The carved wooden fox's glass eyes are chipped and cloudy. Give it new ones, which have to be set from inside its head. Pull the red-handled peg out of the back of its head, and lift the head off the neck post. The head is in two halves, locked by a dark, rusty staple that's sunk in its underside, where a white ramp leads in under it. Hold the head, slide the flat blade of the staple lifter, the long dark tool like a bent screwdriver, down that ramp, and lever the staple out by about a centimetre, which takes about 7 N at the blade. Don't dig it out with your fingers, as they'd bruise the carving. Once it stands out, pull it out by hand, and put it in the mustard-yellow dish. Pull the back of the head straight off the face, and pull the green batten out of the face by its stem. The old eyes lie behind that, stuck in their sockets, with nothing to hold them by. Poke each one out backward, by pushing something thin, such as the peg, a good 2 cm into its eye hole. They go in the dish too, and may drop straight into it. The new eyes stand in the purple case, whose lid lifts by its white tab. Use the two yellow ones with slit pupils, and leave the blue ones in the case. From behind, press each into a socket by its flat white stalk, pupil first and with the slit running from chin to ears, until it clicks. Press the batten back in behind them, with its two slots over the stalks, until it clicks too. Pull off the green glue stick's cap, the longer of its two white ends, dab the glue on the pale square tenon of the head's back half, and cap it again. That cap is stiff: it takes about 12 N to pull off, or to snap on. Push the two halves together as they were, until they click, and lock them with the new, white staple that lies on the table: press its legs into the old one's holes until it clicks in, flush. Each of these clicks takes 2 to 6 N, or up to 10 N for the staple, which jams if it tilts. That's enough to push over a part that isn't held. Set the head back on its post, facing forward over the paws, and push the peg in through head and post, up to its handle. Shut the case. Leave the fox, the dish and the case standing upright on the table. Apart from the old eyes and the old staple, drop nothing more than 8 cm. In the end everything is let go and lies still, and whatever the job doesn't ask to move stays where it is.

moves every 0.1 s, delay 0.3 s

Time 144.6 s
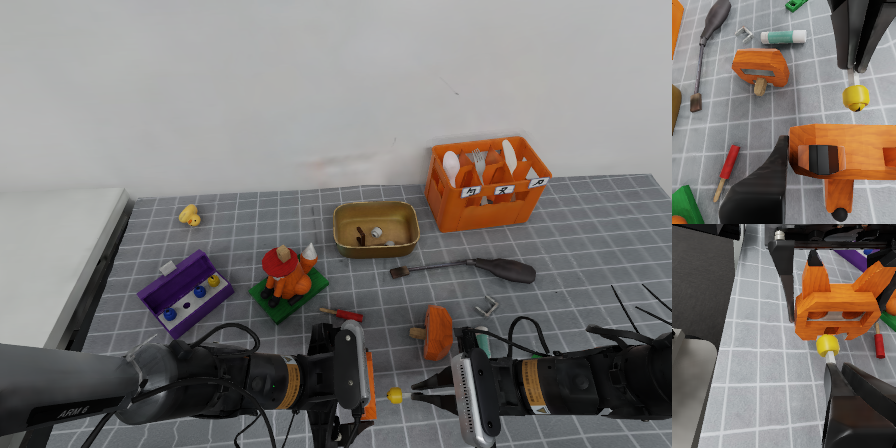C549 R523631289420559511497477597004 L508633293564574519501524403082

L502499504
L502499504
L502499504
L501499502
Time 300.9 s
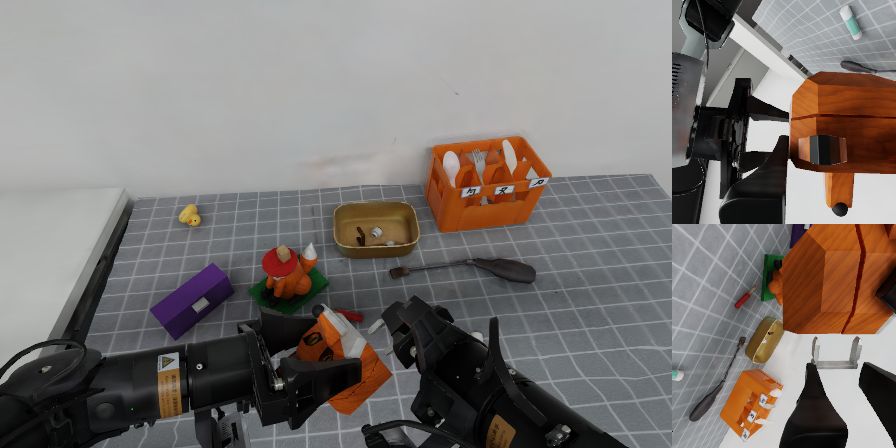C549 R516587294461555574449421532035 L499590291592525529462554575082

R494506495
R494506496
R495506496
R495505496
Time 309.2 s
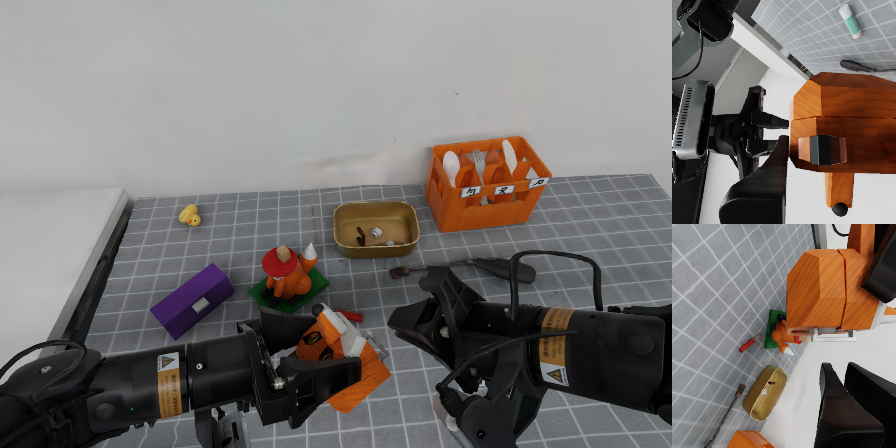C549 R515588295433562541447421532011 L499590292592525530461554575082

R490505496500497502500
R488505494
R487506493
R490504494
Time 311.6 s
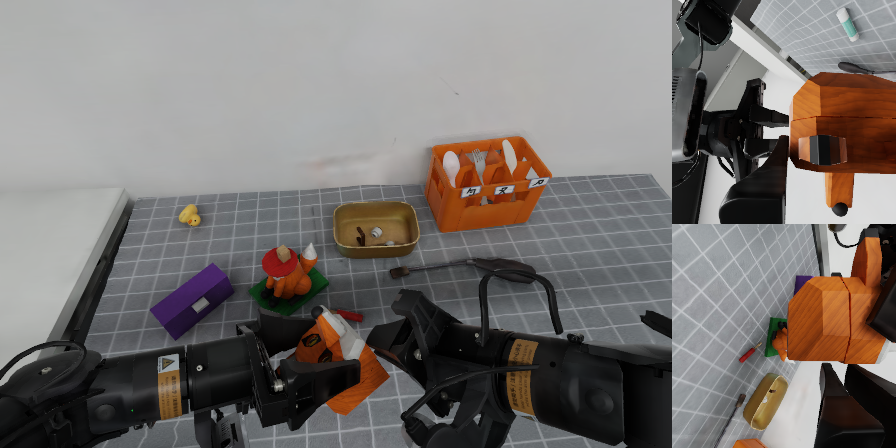C549 R510592292433561542448421532011 L499591291592526530461553575082

R497499498
R497499498
R497499497
R497499498
R503497502
R507495505
R510494507
R512493508
R513494508 L499502500
R514494508 L498505500
R515494509500503501500 L498507499
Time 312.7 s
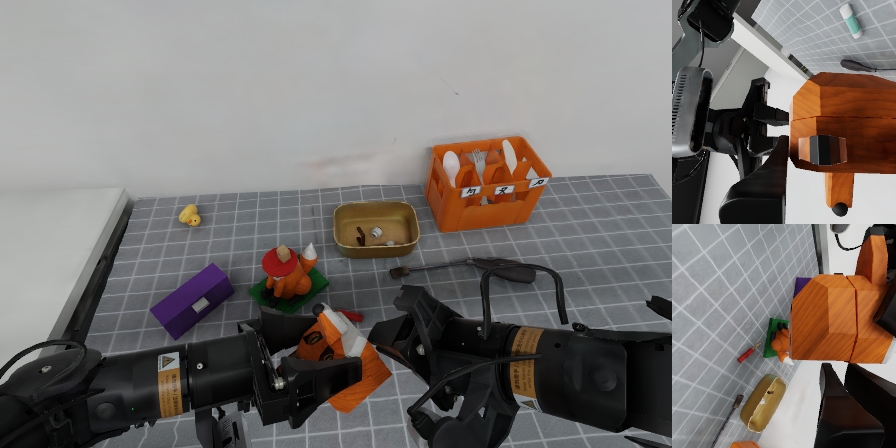C549 R510591292432562540446421530011 L499590292592524530462554575082

R515494509500503501500 L498507499
R516495509500503500500 L498506499
R514496507500503500500 L498506499
R512498505 L499506499
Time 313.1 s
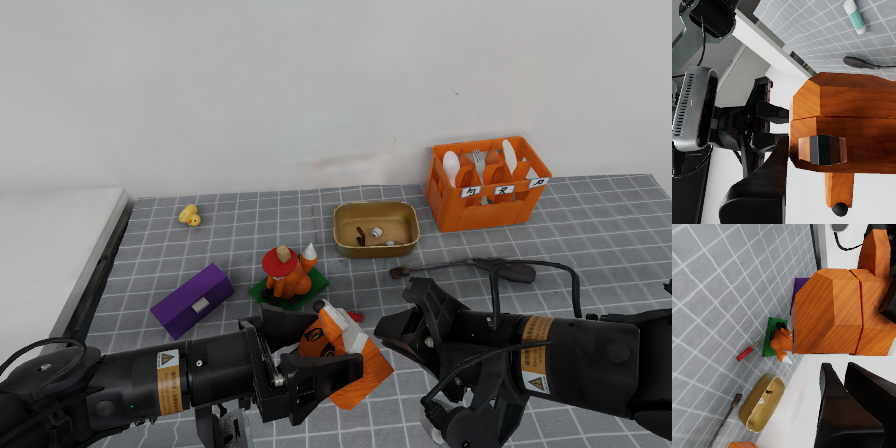C549 R512590294431561539447421530011 L499589292593523530462554575082

R510499504499503499500 L499504499
R510499503499503499500 L499502500
R510499503499503499500 L499502501
R510499503499503499500
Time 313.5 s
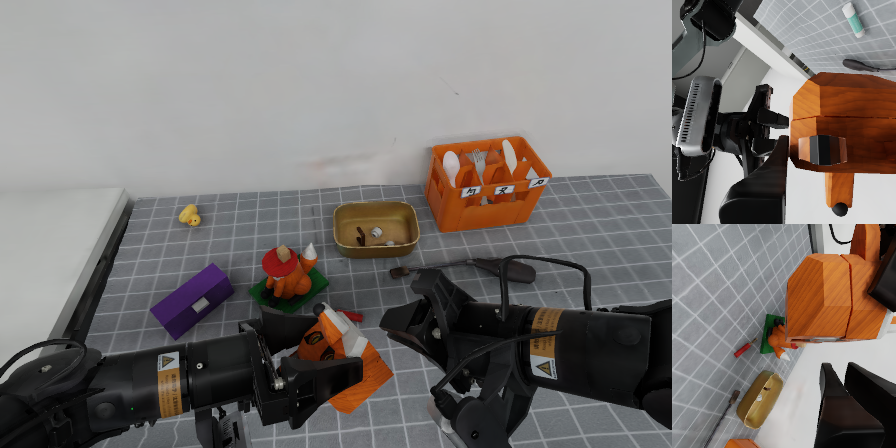C549 R513589295430560539448420529011 L499590291593524529462554575082

R508500503
R505500502
R503501501
hold
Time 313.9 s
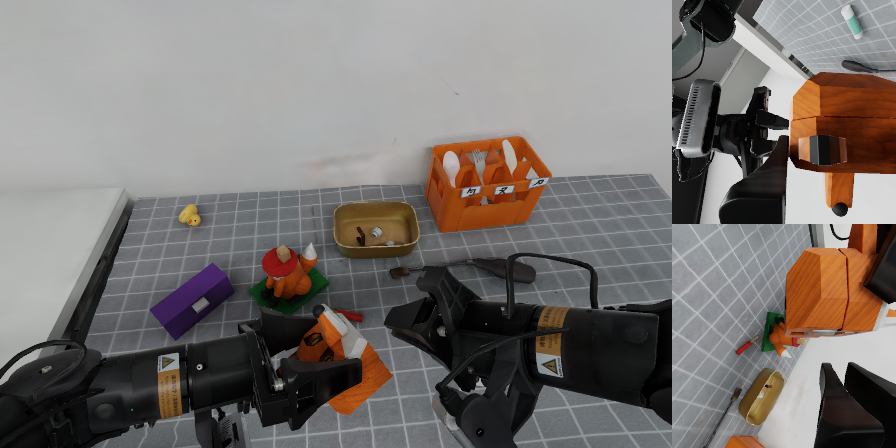C549 R514589295431561540448420530011 L499590291592525529462554575082

hold
hold
hold
R504500502500501500500 L499501506495495498490
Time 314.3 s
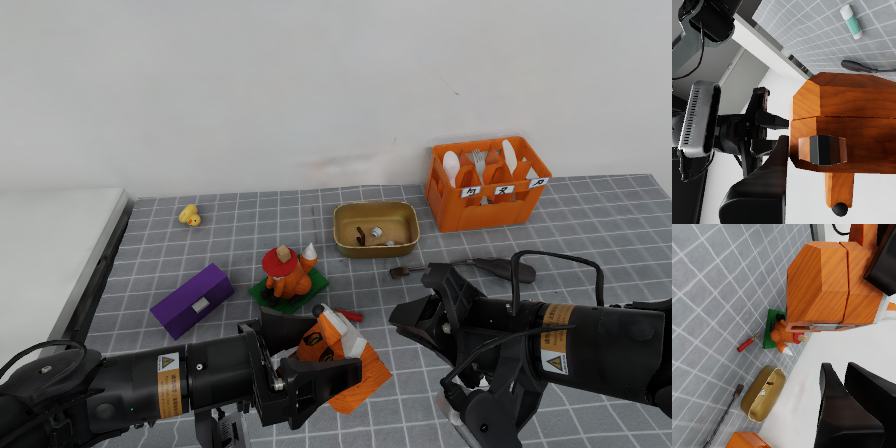C549 R515589296432561541448421531011 L499590291592525529462554575082

R508499504 L498503511489489495490
R510499505498503500500 L497503516485485493490
R510500505497503500500 L497503517483483491490
R511502504495505501504 L496502517482483491490
R511501504495505501500 L496502517482484490490
R510502503494506502509 L496502517482484490490
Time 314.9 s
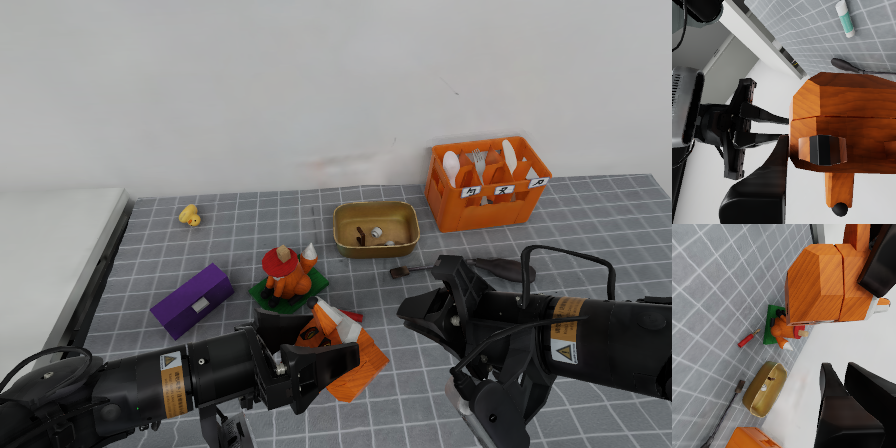C549 R518588297433561542449421534011 L498592295589525538455562564082

R511503503493506501507 L496502516482484490490
R511504502491507502509 L496502516482484490490
R511505502490508502507 L495502516482484490490
R510505501490508502509 L495501516482484490490
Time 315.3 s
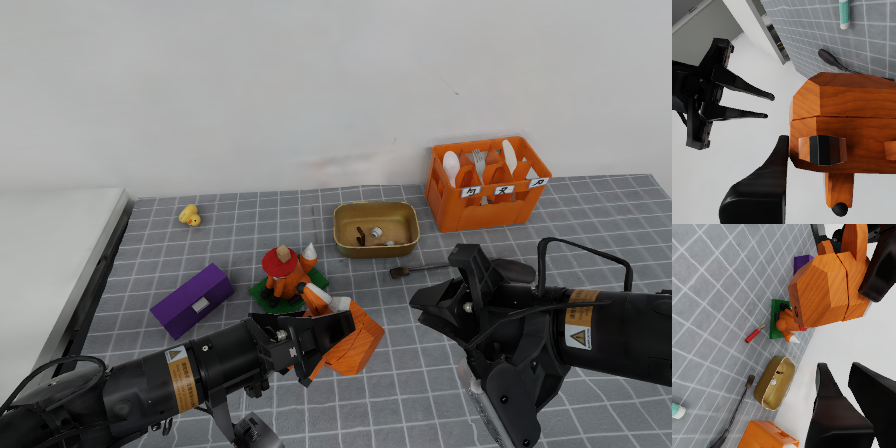C549 R522588299435562543453422541019 L496593300583526550451576542082

R510505501489509503507 L495500516483484490490
R511504501489510503509 L496498516483484490490
R511504501489510503507 L496496516484484489490
R511505501489510503509 L496496516484484489490
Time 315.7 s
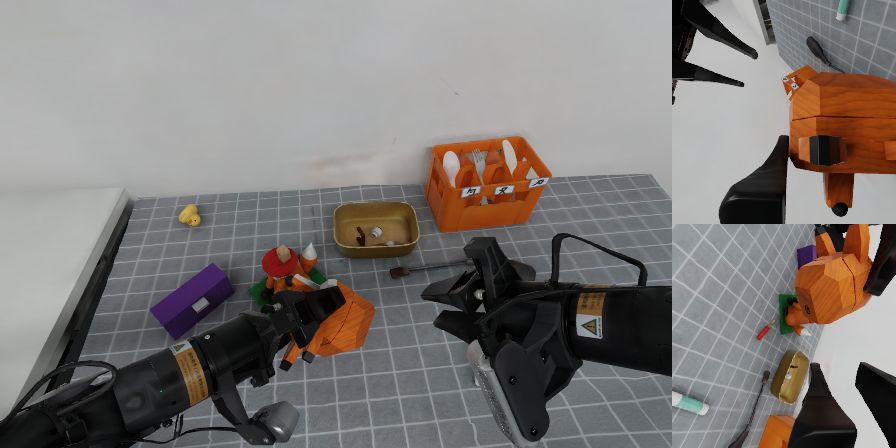C549 R525590299437565542459426553031 L494597305574531559451586516082

R511505501489510503507 L496495516484484489490
R510504501489510503509 L495495515484484489490
R510504501489510503507 L495495515484484488490
R510504501489510503509 L495495515485485488490
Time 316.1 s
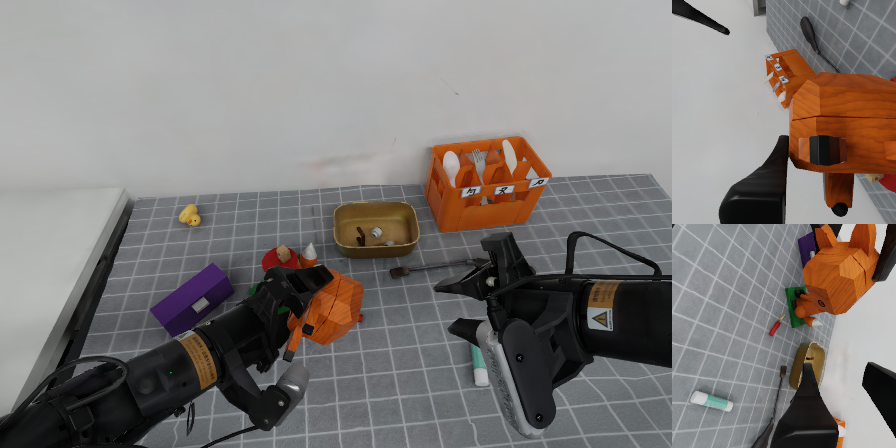C549 R529591300440569542468432566043 L491598310564538567458590490082

R510503502490510503507 L495495514485485488490
R510502502490510504509 L495494514485485488490
R509501502491510504507 L494494515485484489490
R509501501491509503509 L494495515485484488490
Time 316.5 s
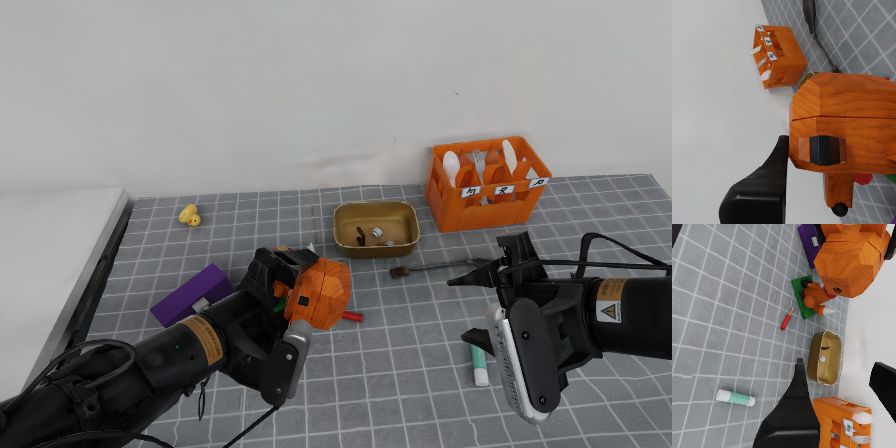C549 R533593300444572540477440577054 L488600314555546570470589466082

R509501501491509503507 L494495515484484488490
R509501501491509503505 L494495515485485488490
R508500502491509503500 L494495515485485489490
R507500502492509503500 L493496515485486489490
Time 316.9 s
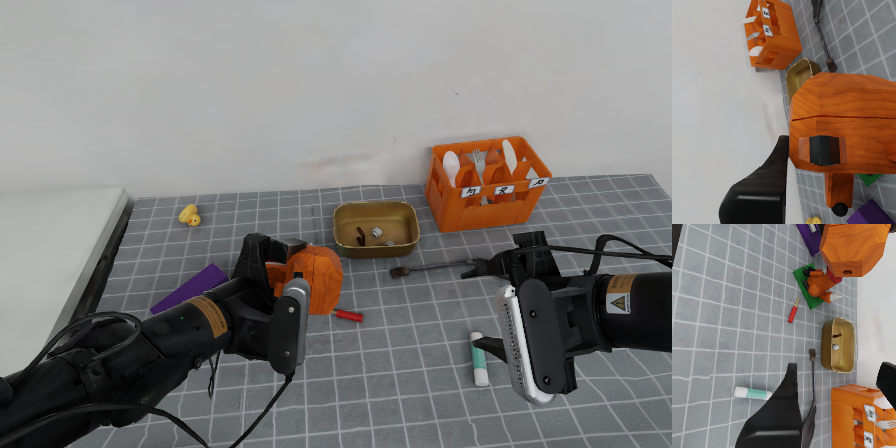C549 R537595300446575538488448585066 L486601317547554570486583445082

R507500502492509503500 L493496515485486488490
R507501502492509503500 L494497515485487488490
R507501502491508503500 L494497515486487489490
R507501501491508503500 L493498516486487489490
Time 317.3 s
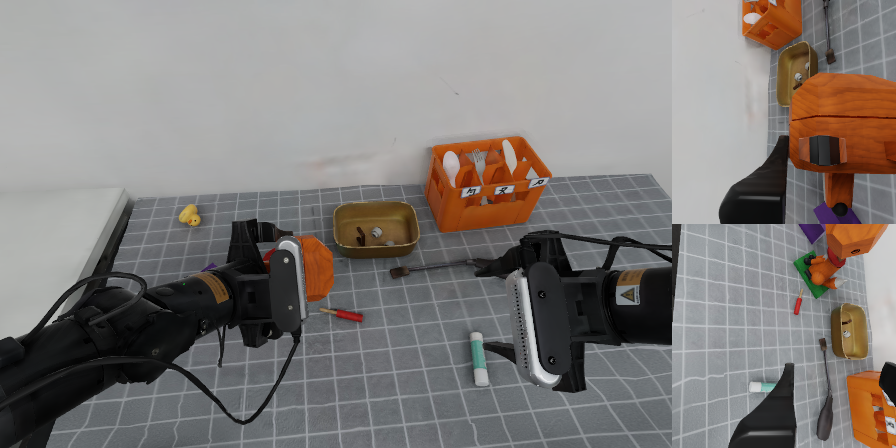C549 R540596300448577537499456590069 L483602321540563566505570429082

R506501501491508503500 L492498516486487489490
R506502501491508503500 L492499516485487488490
R506503502491508503500 L491499515485487488490
R507504502491508502500 L491500515485487488490
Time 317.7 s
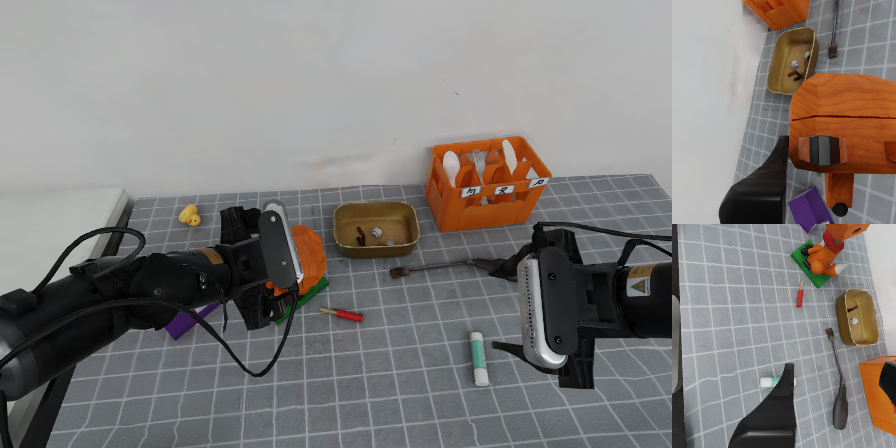C549 R544596300450579535509465593069 L481603326537571559523555420082

R507504501490509502500 L490501515485487488490
R507504501490509503500 L489502515485487488490
R508504501489510503500 L488503515485487488490
R508505501489510503500 L489504514486488488490
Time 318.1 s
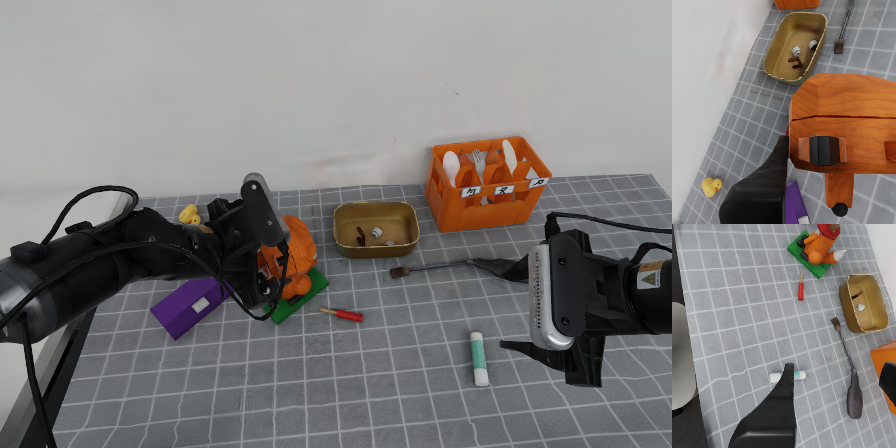C549 R546597300451581533519473594069 L477605330537577551541536416082

R508505501489510503500 L491503512489489489490
R506504501490508503500 L493502510491491491490
R503502502493505502500 L496499507494495493490
R503502502494505502500 L498499505496497495490
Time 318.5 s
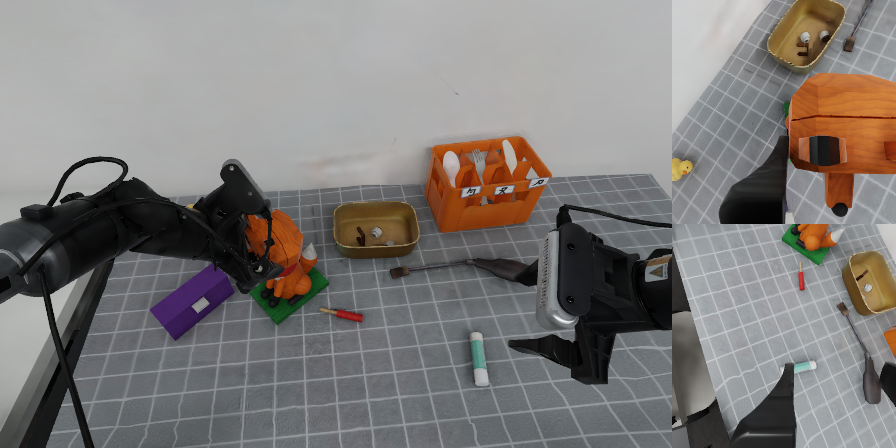C549 R550598300453583530531484594069 L473608335539581543557515419082

R503502501494505502500 L499500504498498496490
R503503501493505502500 L500501504499498497490
R503503501493505502500 L500501504499498497490
R504503501493505502500 L499502504499498497490
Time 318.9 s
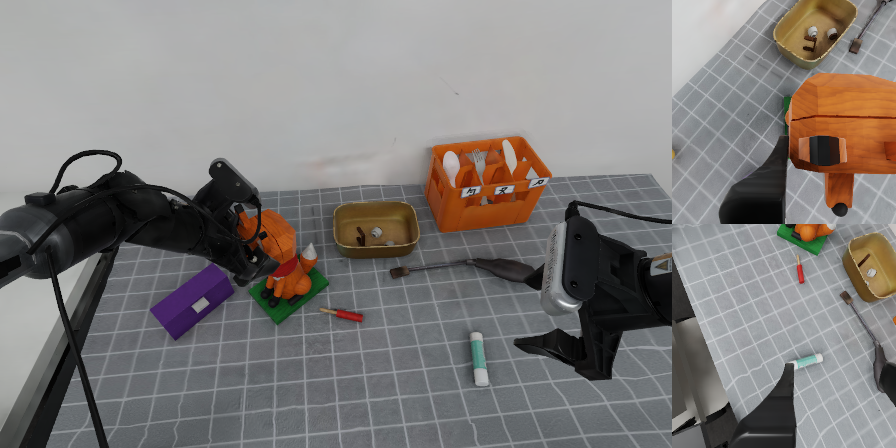C549 R552599300453584527538491592069 L471611337542582539563505423082

R503502501494505502500 L499502504499498497490
R501501501496503501500 L500499503
R499500502497501501500 L501497501
R498500502 L501496501
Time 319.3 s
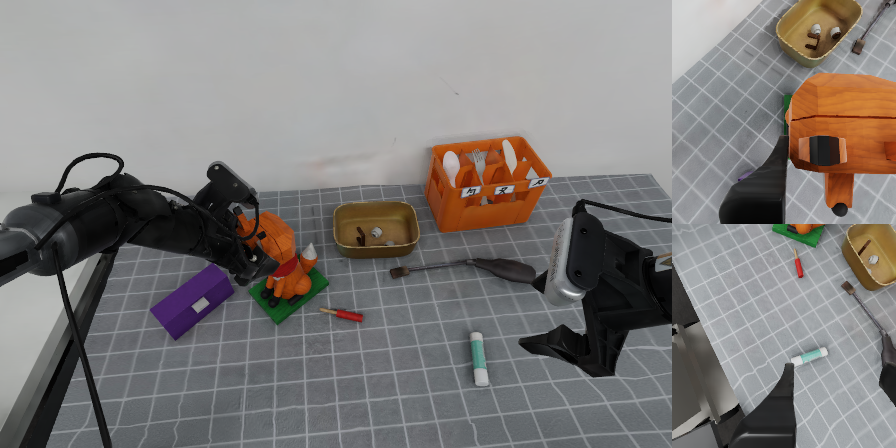C549 R554600300453585525544498590069 L470613338543582538566501424082

R498500502 L501496501
R498501501 L501496501
L501496500
L501496500
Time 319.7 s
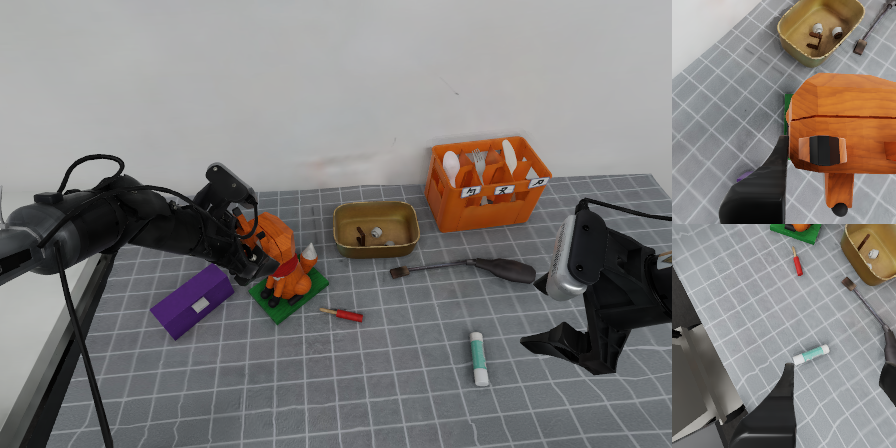C549 R554600300454585524546500589069 L470613338543582538566499425082

L501497500
L501497500
L501497500
L500497500
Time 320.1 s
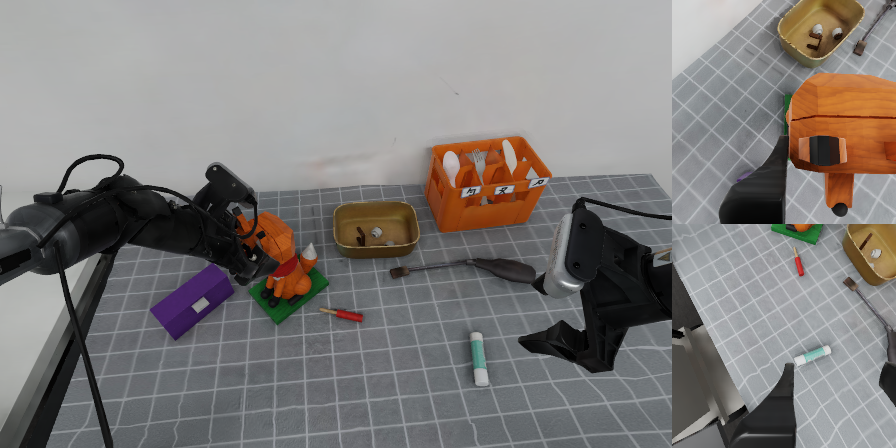C549 R554600300453585523546501589069 L470613338543582538566499425082

L500498501
hold
hold
hold
hold
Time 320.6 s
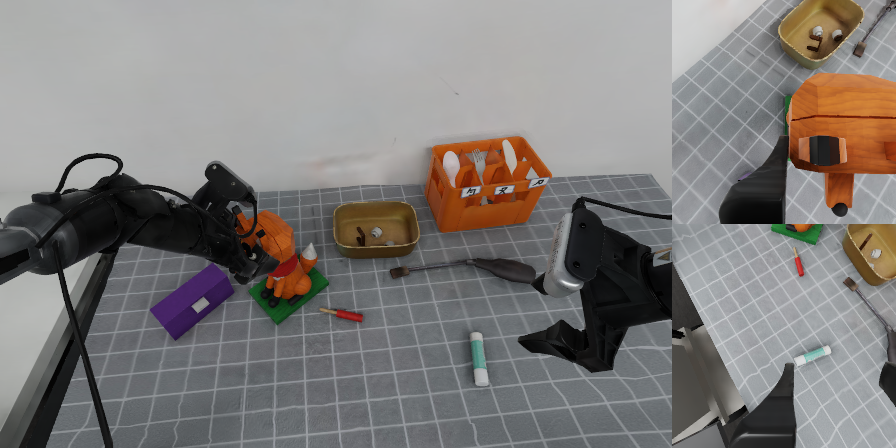C549 R554600300453585523546501589069 L470612338544581538566500425082

L500503500
L500506500499500498490
L500508500
L500512498
L500514497
L500516496
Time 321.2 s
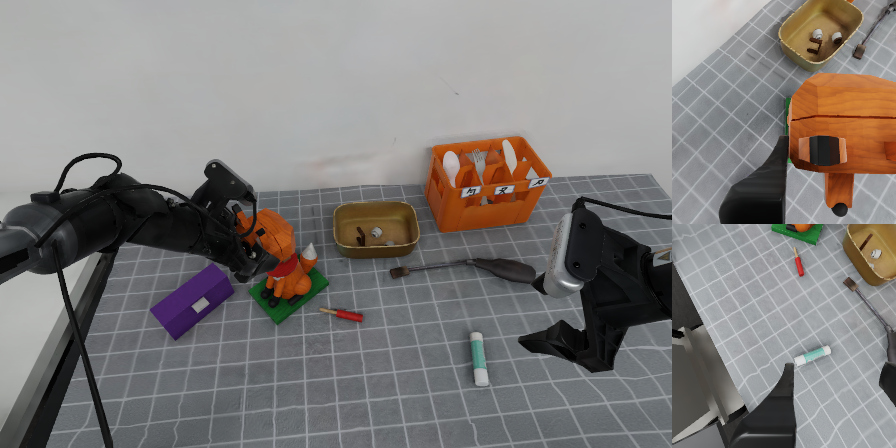C549 R554600300453585523546501589069 L470612339545580539566500425082

L499516498
L498514499
L498511499
L498509499
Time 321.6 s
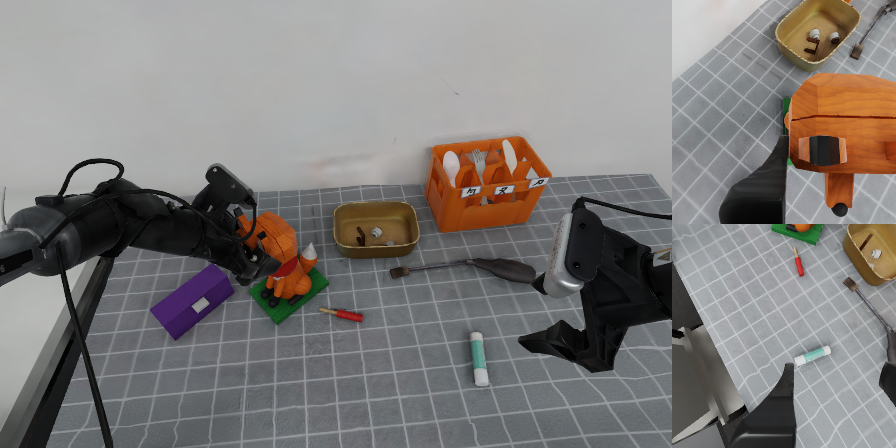C549 R554600300453585523546501589069 L471614339546580538565498424082

L498508499
L498509499
L498508498
L498507499
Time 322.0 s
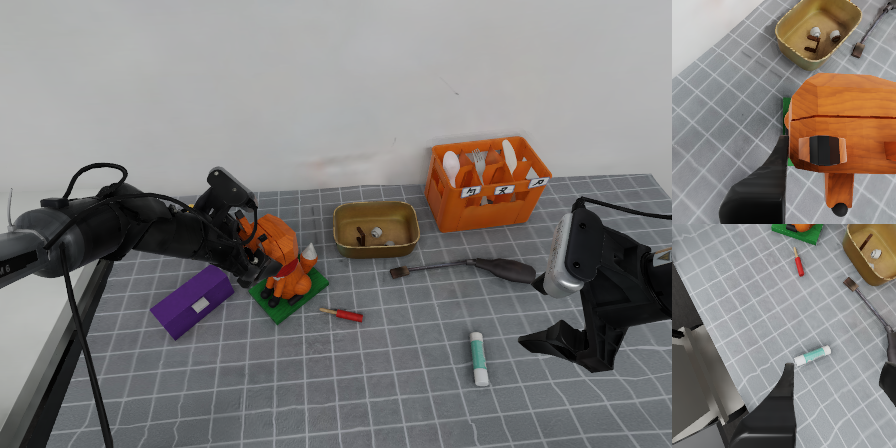C549 R554600300453585523546501589069 L471615339546580538565498424082

L498506499
L498506499
L499506499
L499505499
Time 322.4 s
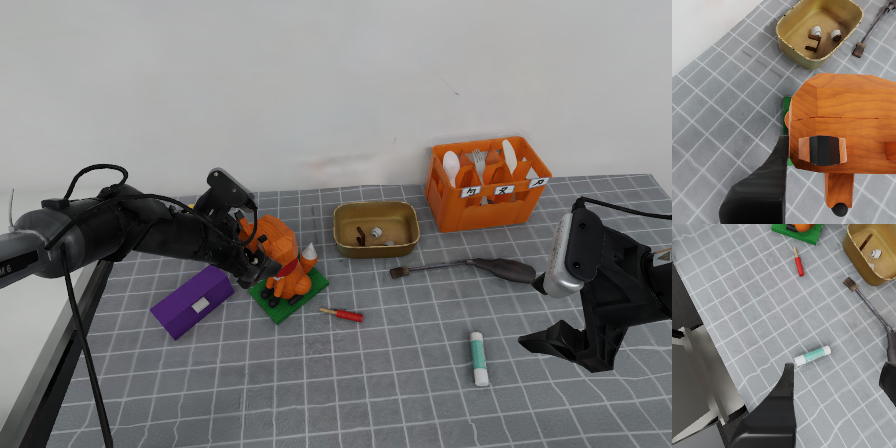C549 R554600300453585523546501589069 L470615339546580538566498425082

L499505499
L499505499
L499505499
L499505499
L499505499
L499505499
L499505499
L499494498
L499483498
L499484498
L501483500
L502485500
L503487500
L503487500
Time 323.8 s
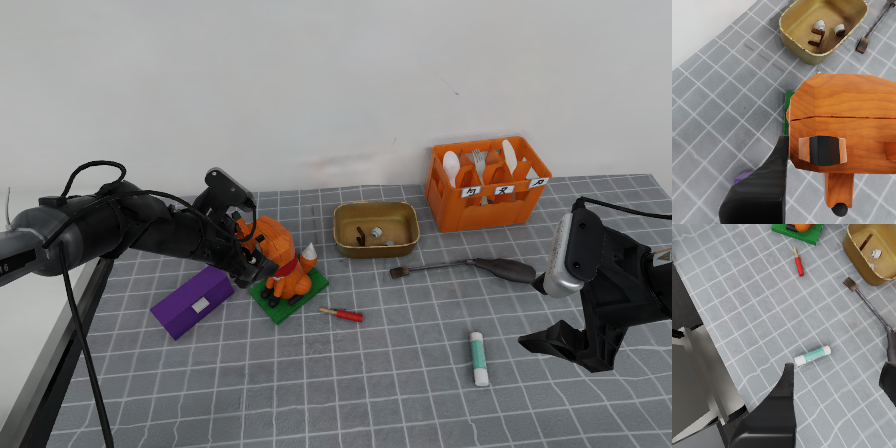C549 R554600300453585523546501589069 L469615338544582537567498426082

L503487501
L503489501
L502493501
L501497500
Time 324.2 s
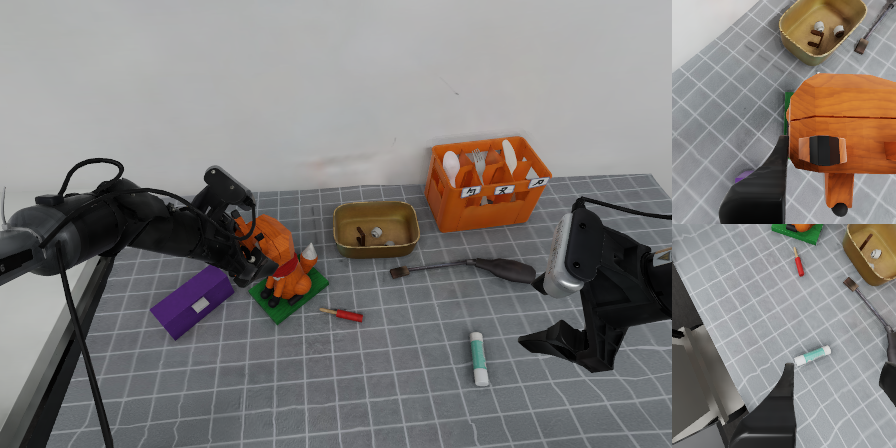C549 R554600300453585523546501589069 L469614338544582537567498426082

hold
hold
hold
L501502500500501501490
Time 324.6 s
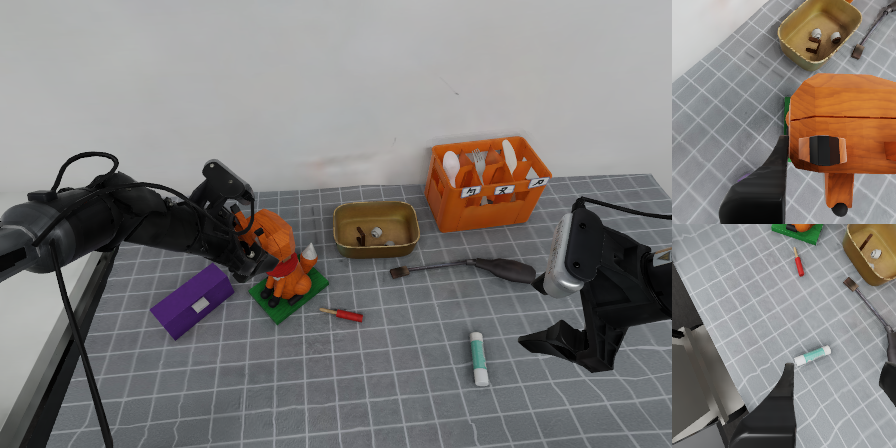C549 R554600300453585523546501589069 L470612339545581538566498425082

L502505499501501502490
L501506499
L502508498
L501510499
L500512500
L500510500
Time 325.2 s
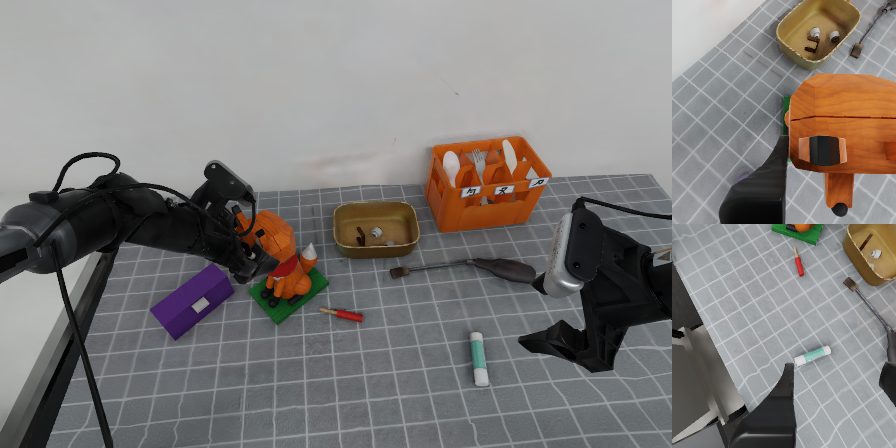C549 R554600300453585523546501589069 L470612338545581538566499425082

L500512500
L500514500
L500514500
L500511500
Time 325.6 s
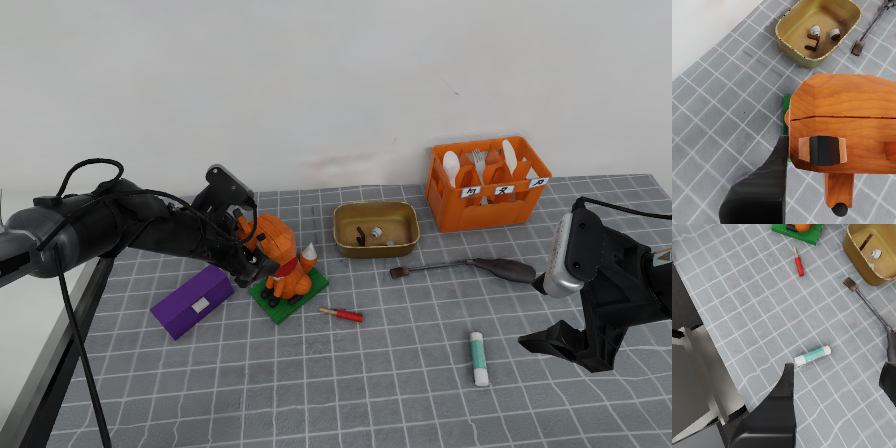C549 R554600300453585523546501589069 L470614338545581538565500424082

L500509500
L500507500
L500507500
L500507500
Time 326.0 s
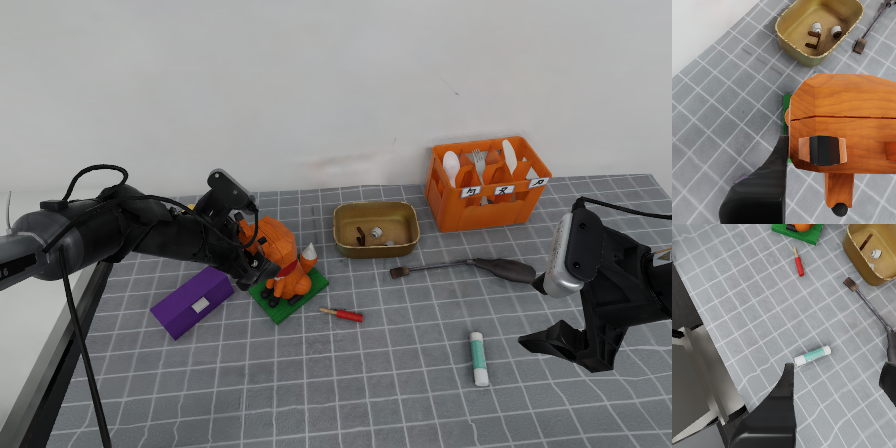C549 R554600300453585523546501589069 L470615338545581538565500424082

L500506499
L500504499
L501502499
hold
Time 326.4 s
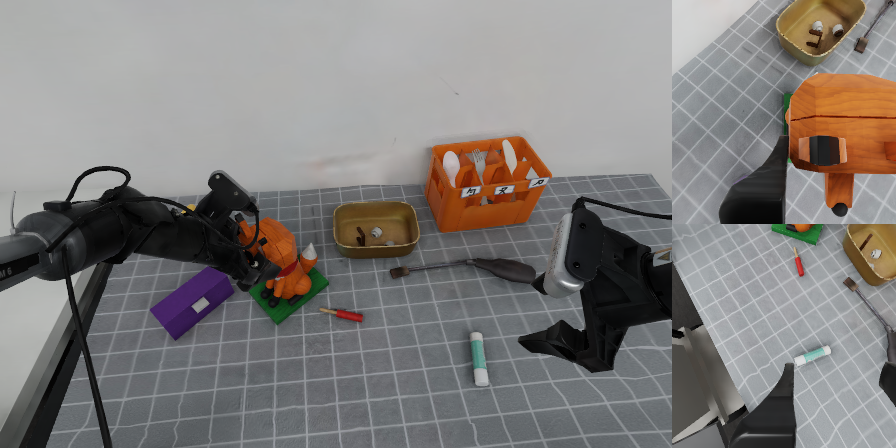C549 R554600300453585523546501589069 L470616338544581538566500425082

hold
hold
hold
L500504500
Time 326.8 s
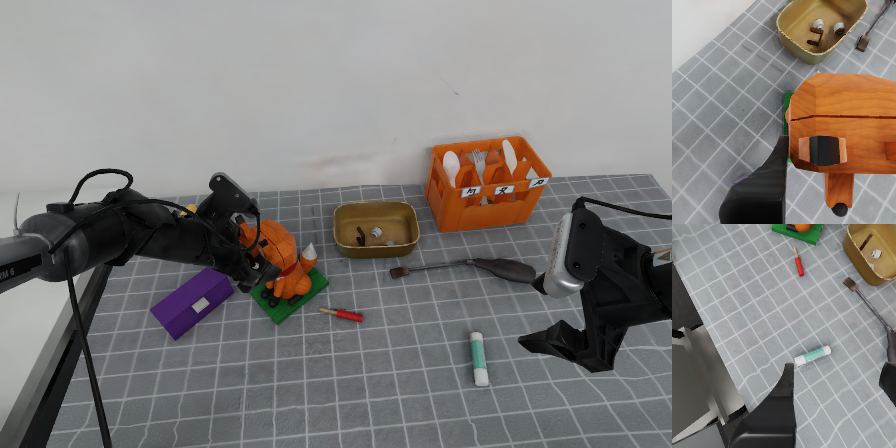C549 R554600300453585523546501589069 L470617338544581538566500425082

L500507500
L500509500
L500509499
L500509499
L500509499
L500508499
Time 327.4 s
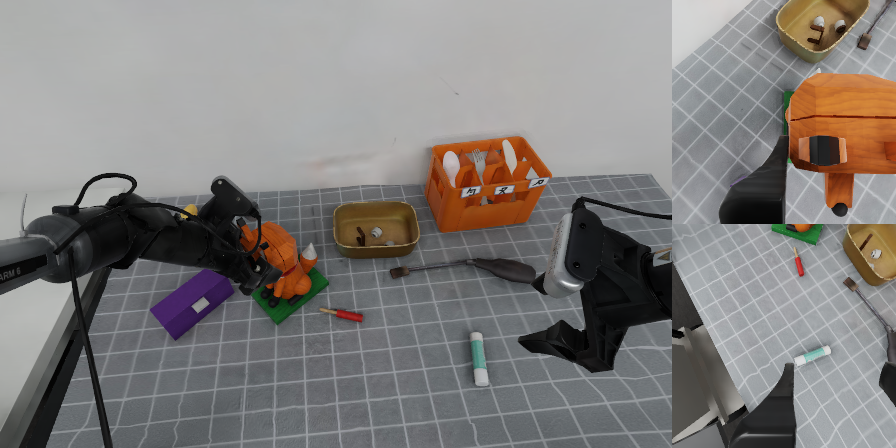C549 R554600300453585523546501589069 L470619338544581538566500425082

L500505499
L500502499
L500502499
L500502499
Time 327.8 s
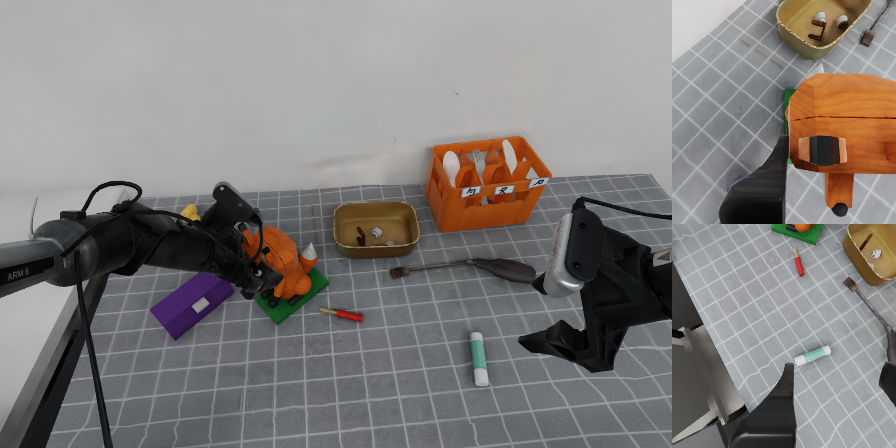C549 R554600300453585523546501589069 L470621338544581539566500425082

L500502499
L500502499
hold
L500502499
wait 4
L500501500499500501518
L500501500499500501518
L500501500499500500514
L499498501
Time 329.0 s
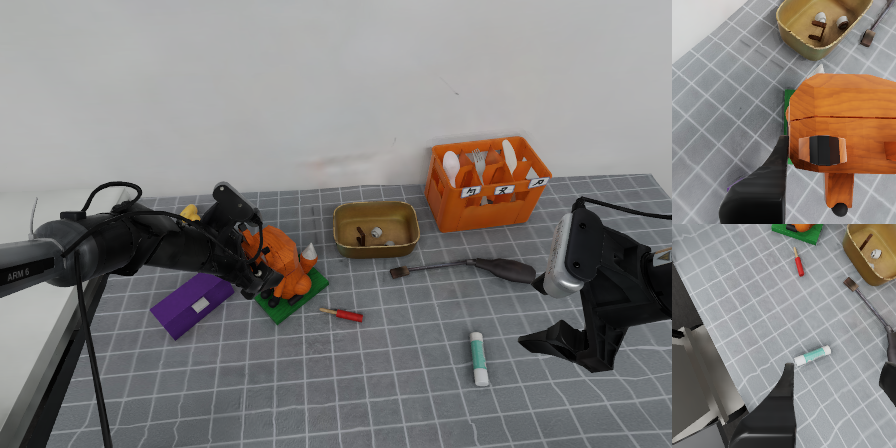C549 R554600300453585523546501589069 L470621338544581539566500425083

L499497502
L499497502
L499497502
L489483493
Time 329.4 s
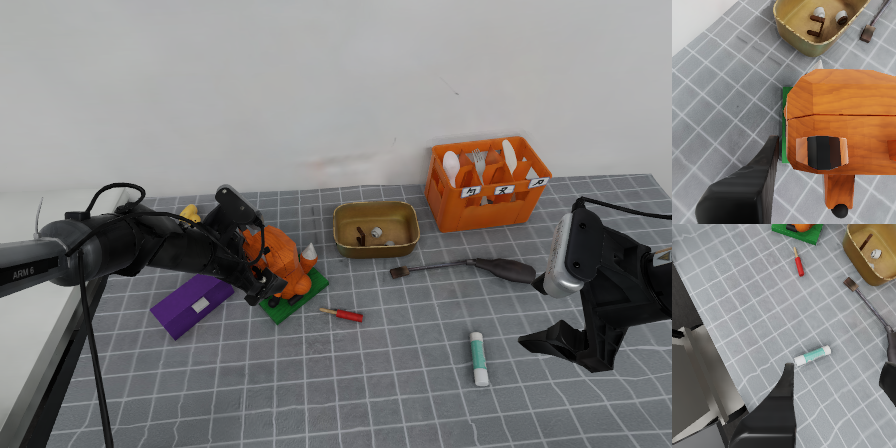C549 R554600300453585523546501589069 L470623338544582537565500424099

L479469484
L481455482504503502500
L487450483507508505500
L503457492509513507500
L515466500509516507500
L528482504506519507500
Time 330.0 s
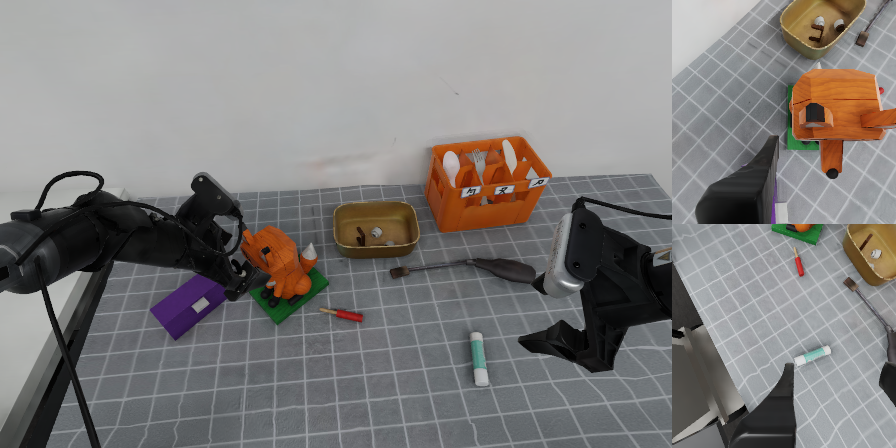C549 R554600300453585523546501589069 L465612335543581540565504424099

L539494504504522507500
L529502501501516505500
L528512499498514505489
L531518498496515505489
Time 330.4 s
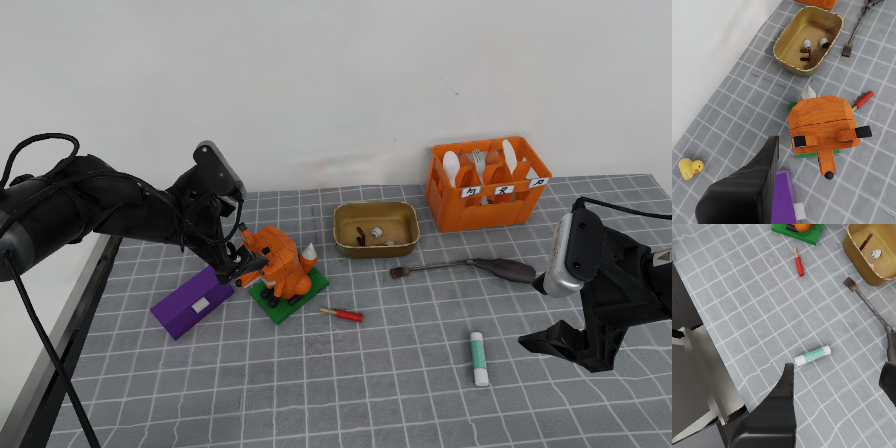C549 R554600300453585523546501589069 L470601336544580541550516415099

L531518498496514505495
L532522495495515506491
L532525494495515507491
L529524494495514506500
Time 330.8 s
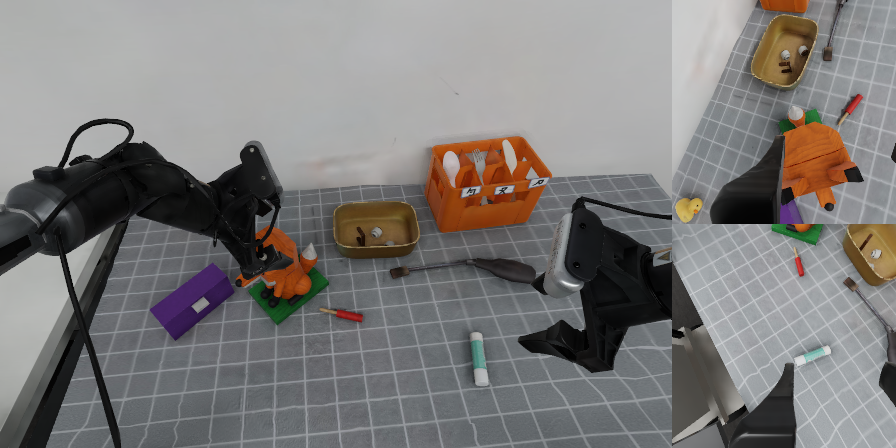C549 R554600300453585523546501589069 L480605336546582533534518408088

L528526493494515507491
L529528492494516508491
L522523492495513507495
L521526490495514508490
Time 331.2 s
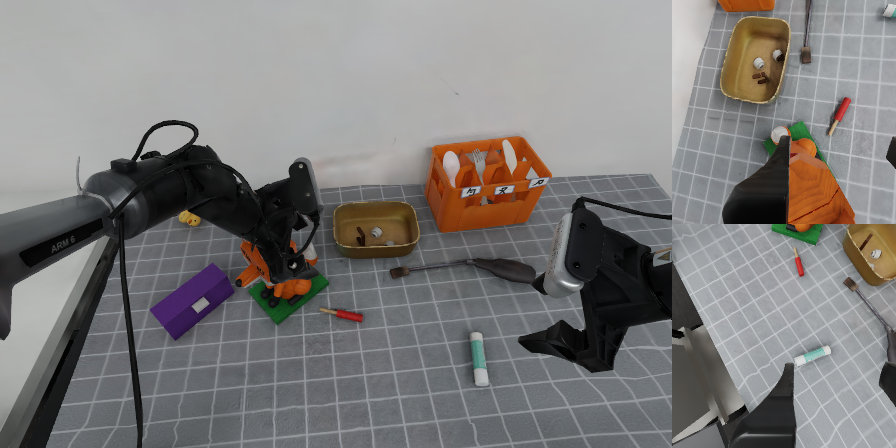C549 R554600300453585523546501589069 L490613335544587520516515402075

L521530490495516509491
L517525491496513507500
L515528490496513507500
L515529489496514508500
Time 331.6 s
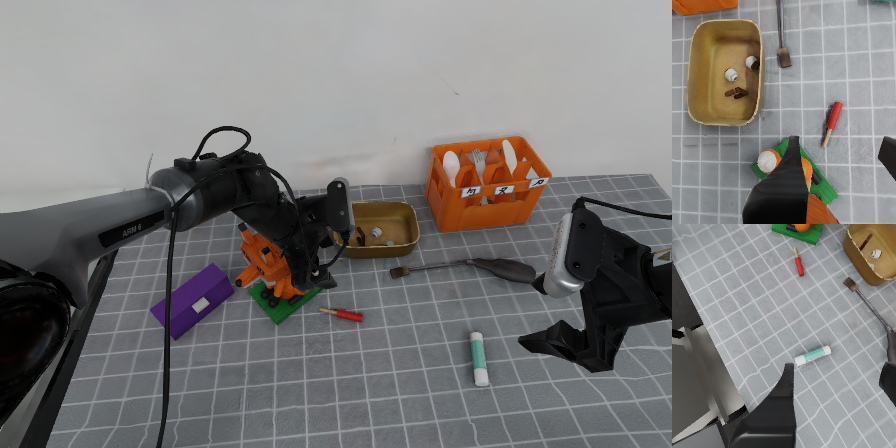C549 R554600300453585523546501589069 L497620334540591511502511401064

L514528490496514508500
L511527490496511506500
L507523491497508504500
L505520493498507503500
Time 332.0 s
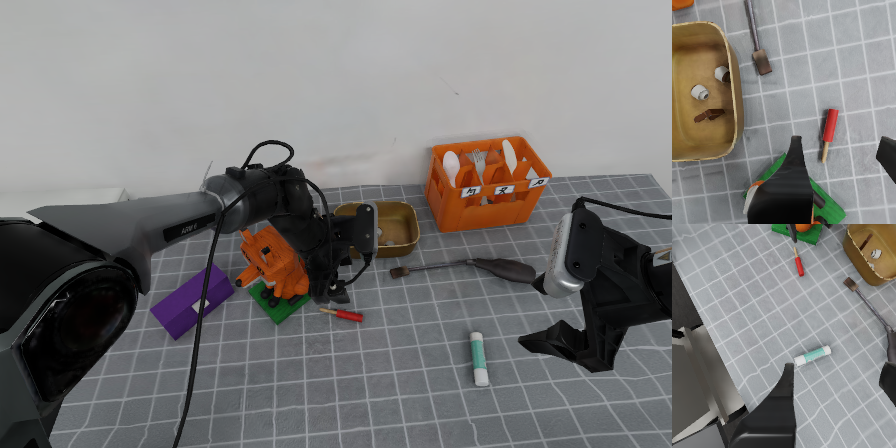C549 R554600300453585523546501589069 L502630331533594502487506401062

L504517495499506503500
L504514496500505502500
L503511497500504502500
L504510498500504501500
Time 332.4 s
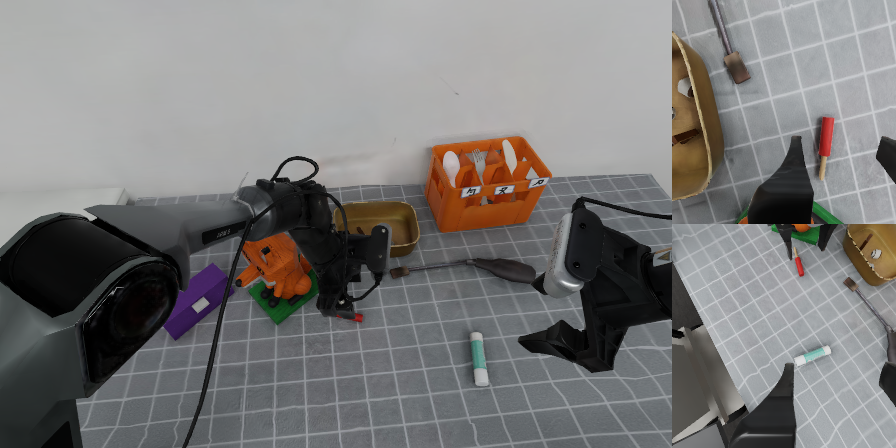C549 R554600300453585523546501589069 L504637329528596496479502402062

L503510498500504501500
L503510498500504501500
L504509498500503501500
L503506499
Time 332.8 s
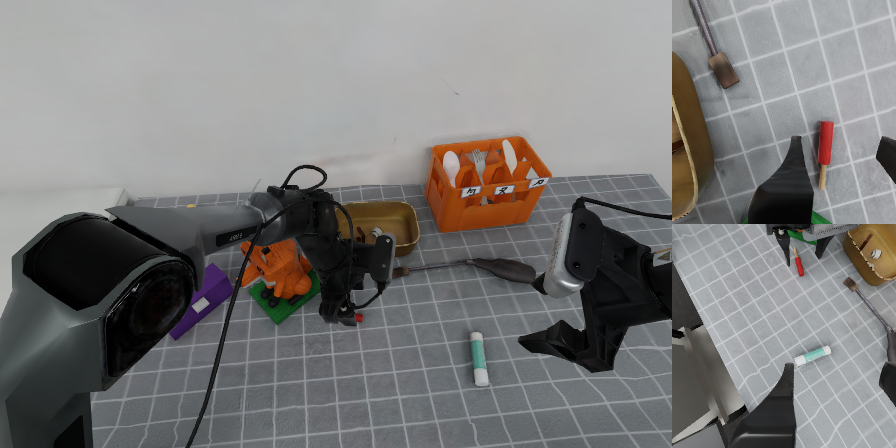C549 R554600300453585523546501589069 L505641328526596493476500403062

L502503500
hold
hold
hold
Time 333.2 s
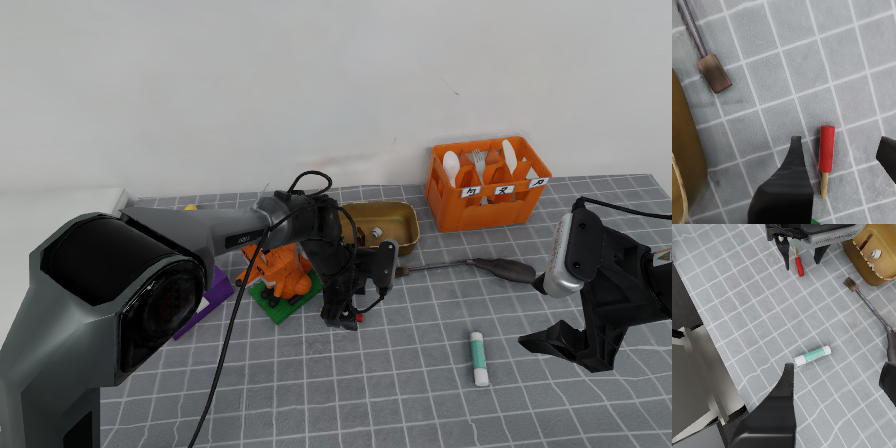C549 R554600300453585523546501589069 L505643327525596492474499403062

hold
L501507500501501500485
L501511500501501500485
L501512499500500500493
L500510497
L500509496499500500486
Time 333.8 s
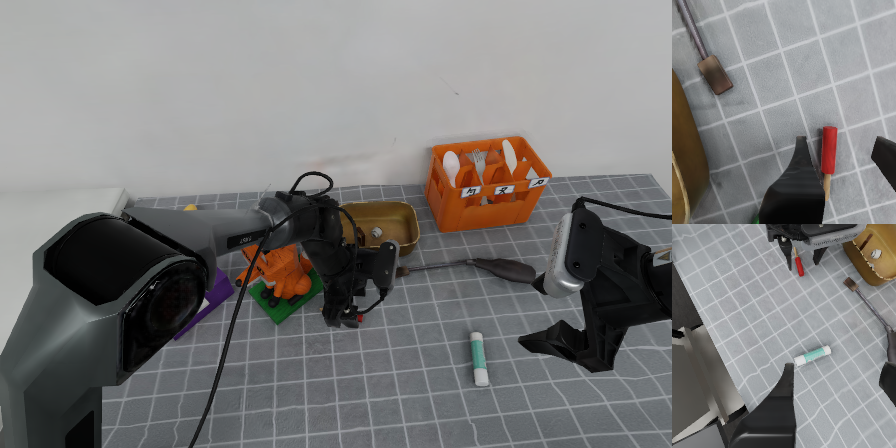C549 R554600300453585523546501589069 L506644328525597493473500404051

L500509496499500500486
L500510496499500500494
L500511496
L500510496
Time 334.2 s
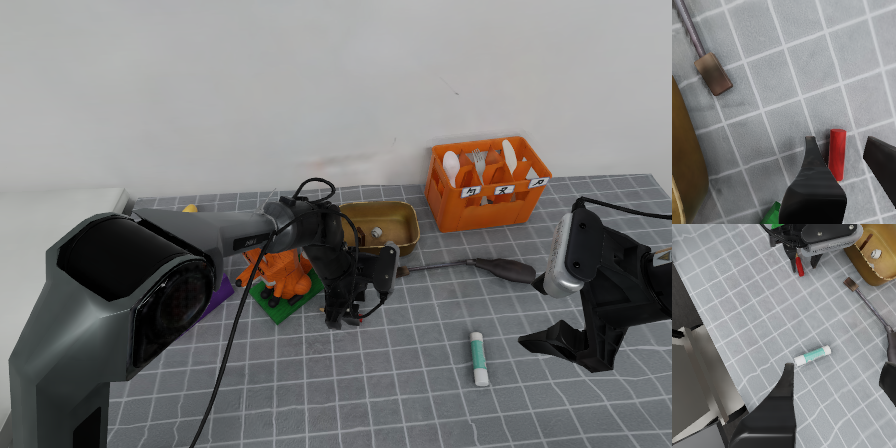C549 R554600300453585523546501589069 L506647328525597494472501404037

L500507495
L500504495
L500503495
L500502496
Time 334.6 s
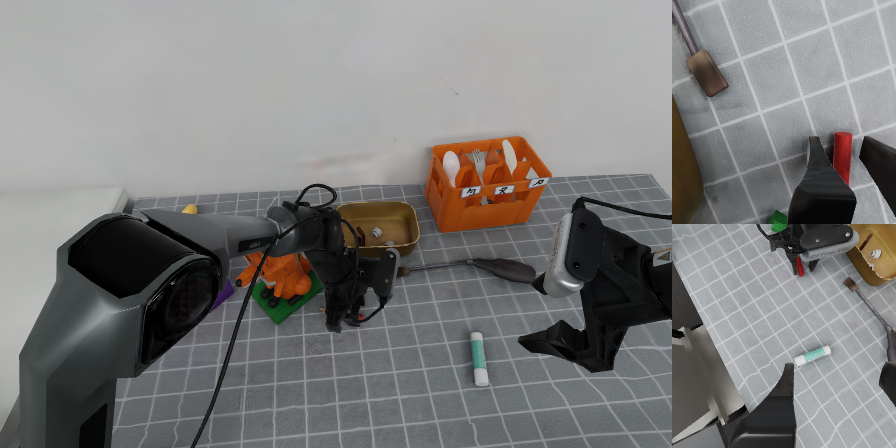C549 R554600300453585523546501589069 L506649328525597494472501404034

L499502496499499500466
L499502496499499500466
L500501498499499500482
L500500499499499500489
